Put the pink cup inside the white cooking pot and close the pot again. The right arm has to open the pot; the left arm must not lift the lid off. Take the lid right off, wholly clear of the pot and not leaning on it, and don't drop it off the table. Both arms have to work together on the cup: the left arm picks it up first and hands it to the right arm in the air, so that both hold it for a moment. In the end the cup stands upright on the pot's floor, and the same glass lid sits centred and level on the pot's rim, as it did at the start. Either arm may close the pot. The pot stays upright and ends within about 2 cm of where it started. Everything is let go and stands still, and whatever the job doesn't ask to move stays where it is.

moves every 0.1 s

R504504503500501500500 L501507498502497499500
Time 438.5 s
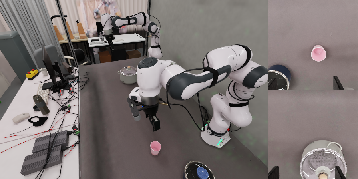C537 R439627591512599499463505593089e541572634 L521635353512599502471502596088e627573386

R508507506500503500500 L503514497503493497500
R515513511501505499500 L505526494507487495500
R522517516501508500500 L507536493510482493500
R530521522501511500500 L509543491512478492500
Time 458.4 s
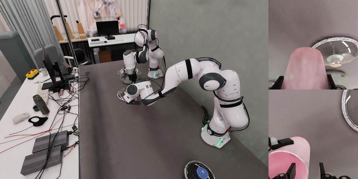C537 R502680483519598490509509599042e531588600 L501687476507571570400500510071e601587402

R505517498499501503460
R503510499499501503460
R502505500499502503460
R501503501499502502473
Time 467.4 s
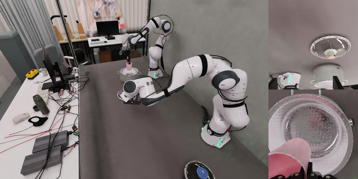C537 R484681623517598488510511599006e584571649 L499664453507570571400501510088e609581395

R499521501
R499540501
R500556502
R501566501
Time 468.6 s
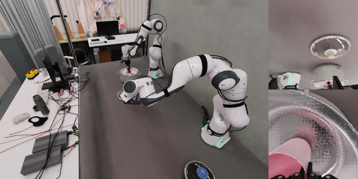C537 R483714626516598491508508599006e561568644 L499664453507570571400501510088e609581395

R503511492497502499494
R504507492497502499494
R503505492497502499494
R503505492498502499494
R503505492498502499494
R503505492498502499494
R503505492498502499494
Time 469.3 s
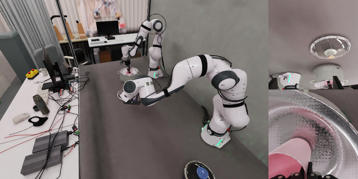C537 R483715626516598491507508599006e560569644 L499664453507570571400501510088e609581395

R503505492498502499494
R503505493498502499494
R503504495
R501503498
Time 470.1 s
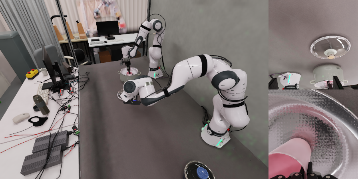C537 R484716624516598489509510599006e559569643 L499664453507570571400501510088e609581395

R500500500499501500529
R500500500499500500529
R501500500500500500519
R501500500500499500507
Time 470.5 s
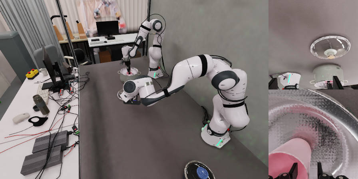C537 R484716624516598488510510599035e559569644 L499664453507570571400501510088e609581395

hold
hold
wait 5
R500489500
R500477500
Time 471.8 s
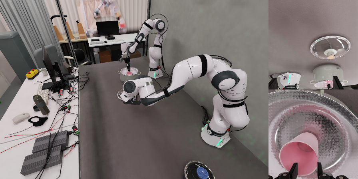C537 R483702621518597486508513599041e568569646 L499664453507570571400501510088e609581395

R500432477504502501540
R500450462506501501540
R499472444507501500530
R497488431507501499517
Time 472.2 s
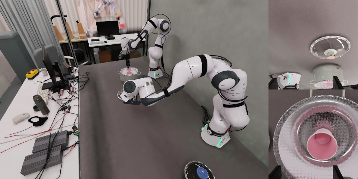C537 R483688609515598488507511599086e576569646 L499664453507570571400501510088e609581395

R495496424506502498505
R491501421505502497500
R486504419504503497500
R483505417504503497500
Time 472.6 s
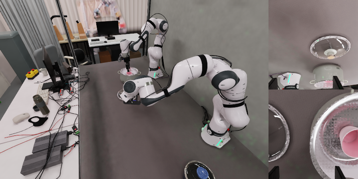C537 R483687586515599493507506600088e568569641 L499664453507570571400501510088e609581395

R483505416504503497500
R483505415503503498500
R483505415504503498500
R483504416504503498500
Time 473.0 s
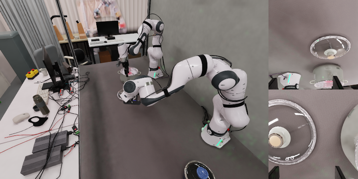C537 R481689561517598494508505600088e554570632 L499664453507570571400501510088e609581395

R484513423505502499500
R485522429505502499500
R489536446505502499500
R492546460504502500500
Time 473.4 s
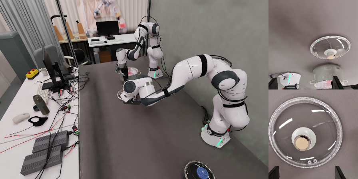C537 R480696541518598496508502600088e541575622 L499664453507570571400501510088e609581395

R493544477504502501500
R495537488503502501500
R494520495503502501500
R493505497502502502500
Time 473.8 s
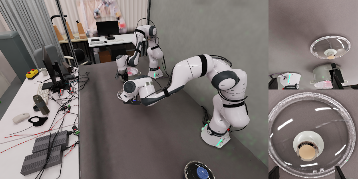C537 R480709537520598497508501600088e533579617 L499664453507570571400501510088e609581395

R492496498502502503500
R491493498502502503500
R492493499502501503500
R493494500503501502500
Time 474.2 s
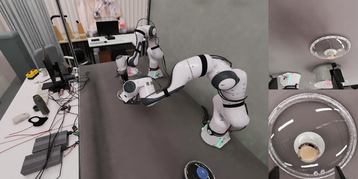C537 R480709536520598497508501600088e533580616 L499664453507570571400501510088e609581395

R493494500503501502500
R494494500503502502500
R494494500503502502500
R494495500503502502500
R494495500503501502500
R494495500503501502500
R494495500502501502500
R495495500502502502500
R494495500502502502500
R494495500502502502500
R494495500502502502500
R494506500502502502491
R493517499502502502491
R495527499502501501491
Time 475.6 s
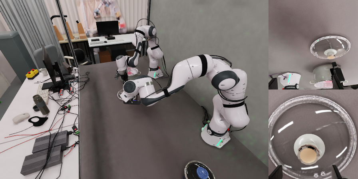C537 R479711536518598497509501600080e532580616 L499664453507570571400501510088e609581395

R497535499
R499536499
R500532499
R501527500
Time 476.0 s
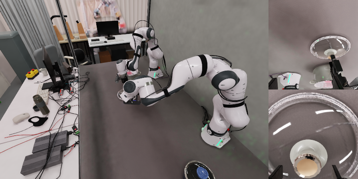C537 R480721536519598498509501600079e527584613 L499664453507570571400501510088e609581395

R501523500
R499514501
R498507502
R497502503502501502460
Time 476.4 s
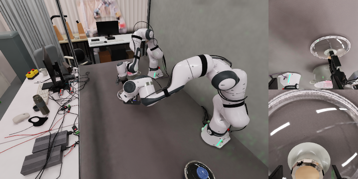C537 R481726535520598498509501600079e525586611 L499664453507570571400501510088e609581395

R496500503502501502460
R497499503502501502460
R497499503502501502460
R497499503501501502460
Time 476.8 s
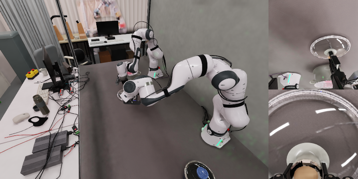C537 R480726535520598498509500600049e525586611 L499664453507570571400501510088e609581395

R497499503501501502460
R497499503501501502460
R497499503
R497499503
R497499503
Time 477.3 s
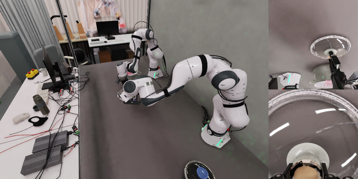C537 R480726535519598498509500600050e525586611 L499664453507570571400501510088e609581395

R498499503
R499487503
R500474503
R500453503
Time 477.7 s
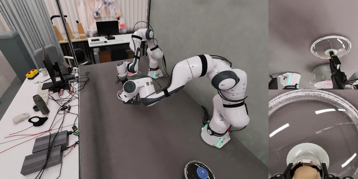C537 R479725535518598498510500600050e526585612 L499664453507570571400501510088e609581395

R501432503
R502415503
R503406501
R505405503
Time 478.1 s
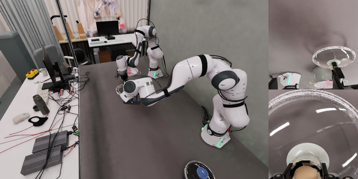C537 R478706537515599500509498600050e533579617 L499664453507570571400501510088e609581395

R508408504
R509421519498500497490
R509432533498500496490
R510453553498500496490
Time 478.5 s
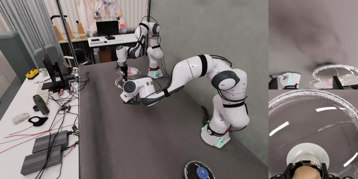C537 R477686543514599502511497599050e544573624 L499664453507570571400501510088e609581395

R511470569497499496490
R514482580496498496490
R516488584496498496490
R518488583496498497490
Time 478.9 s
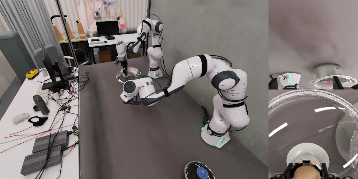C537 R477684566516599503511495599050e554570633 L499664453507570571400501510088e609581395

R518487580495498497490
R518486577495498498490
R517485577495498498490
R516485577495498499490
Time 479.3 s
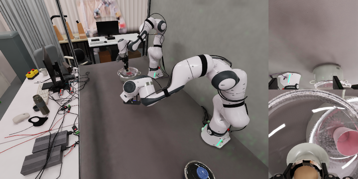C537 R479684592517598502512496599050e566568641 L499664453507570571400501510088e609581395

R514486577496498499490
R512492571497497500490
R511497563497497500490
R510506542498497500490
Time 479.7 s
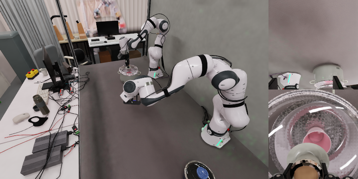C537 R482686613519598500513497599050e574569646 L499664453507570571400501510088e609581395

R507512525498497501490
R503507509498496502490
R500500502498496502490
R498493500498496501490
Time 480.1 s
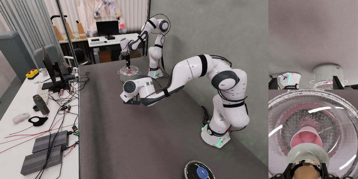C537 R484691618519598500512498599050e575569646 L499664453507570571400501510088e609581395

R496490500498497501490
R496489500498497501490
R496489500498497501490
R496489500498497501490
R496489500498497501490
R496489500498497501490
R496489500498497501490
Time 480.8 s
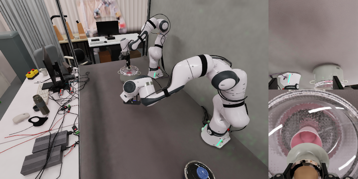C537 R484691618518598500510498599050e575569646 L499664453507570571400501510088e609581395

R497490499
R499492498
R501494498
R502495498
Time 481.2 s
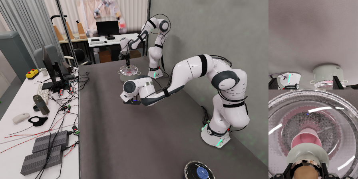C537 R483689618517599499509499600050e576569646 L499664453507570571400501510088e609581395

R502495498
R502495498
R502495498
R502495498
R502496497
R502497497
R502499497
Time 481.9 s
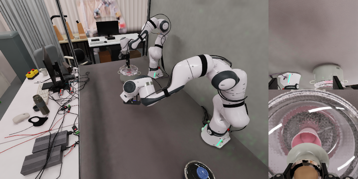C537 R483688618517598500509499600050e576569646 L499664453507570571400501510088e609581395

R502500497
R501500497
R501500497
R501500497
R501501497
R501501497
R501501498
R501501498
R501501498
R503504496
R505508495498500499490
R505511496
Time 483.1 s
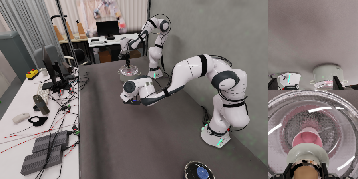C537 R483688618518598499509499600050e577569646 L499664453507570571400501510088e609581395

R505513497
R504514498
R502515498
R500515498
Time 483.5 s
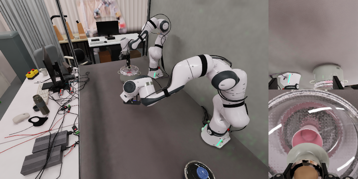C537 R485689618519598499508499600050e577569646 L499664453507570571400501510088e609581395

R499515497
R498516497
R498516497
R497515497
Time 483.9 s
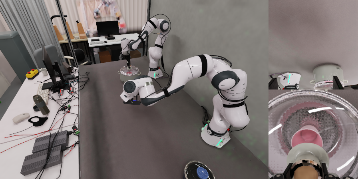C537 R485691618518598499508500600050e577569646 L499664453507570571400501510088e609581395

R497514497
R497513497
R497513497
R497512497
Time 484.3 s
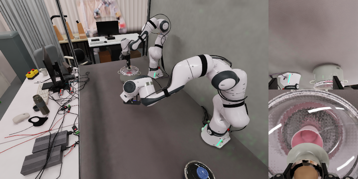C537 R485692618518598498509500600050e576569646 L499664453507570571400501510088e609581395

R498511497
R498508498
R498505498
R499504498
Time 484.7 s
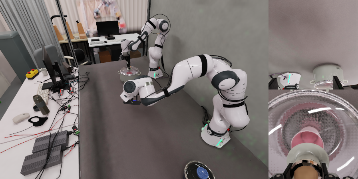C537 R485693618518598498509500600050e575569646 L499664453507570571400501510088e609581395

R499504498
R499504498
R499504498
R499503498
R499503498
R500503498
R500503498
R500503499
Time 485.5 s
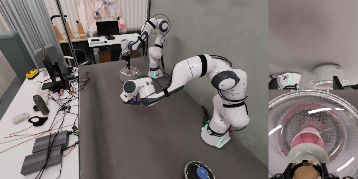C537 R484693617518598498509500600050e575569646 L499664453507570571400501510088e609581395

R500502499
R500502499
R500502499
R500502499
R500502499
R500502499
R500502499
R500502499
R500502499
hold
R500502499500500499539
R500501499500500499539
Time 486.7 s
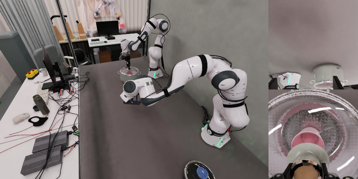C537 R484694617518598498509500600052e574569645 L499664453507570571400501510088e609581395

R500501499500500499539
R500501499500500500534
R500500499500500500521
R500499499500500500509
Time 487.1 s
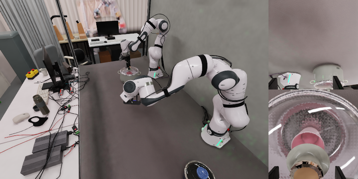C537 R484694617518598498509500600089e574569645 L499664453507570571400501510088e609581395

hold
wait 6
R499489501
R497480501
R495464502
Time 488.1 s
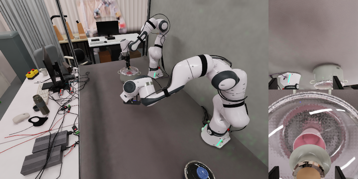C537 R483692616518598498508501600089e574569645 L499664453507570571400501510088e609581395

R495450503
R495443504
R496440506
R499449508
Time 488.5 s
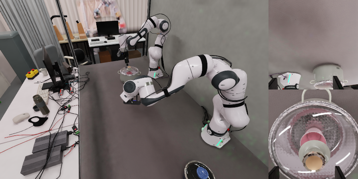C537 R480678615519598497508501600089e576569646 L499664453507570571400501510088e609581395

R501459509
R503474510
R505486510
R506493510
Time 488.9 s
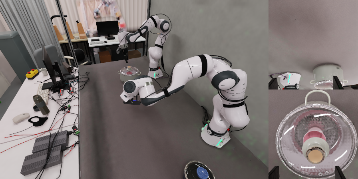C537 R478671615518598497507502600089e578570647 L499664453507570571400501510088e609581395

R506495510
R506495510
R506495510
R506495510
R506495510
R505495510
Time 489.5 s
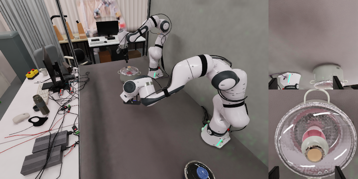C537 R479670615519598497508502600089e578570647 L499664453507570571400501510088e609581395

R504496509
R502497507
R502500505
R501502504
